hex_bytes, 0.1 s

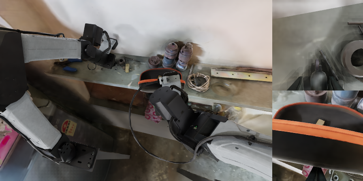R 53 465 217, -10 61 79, 99 -1 13, 0. L -184 538 429, 19 89 42, 91 0 -42, 25. Camera 554, -10 89 44, 99 11 0

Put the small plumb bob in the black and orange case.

800800800800800800FFF80080080080B7FF7FBCD1
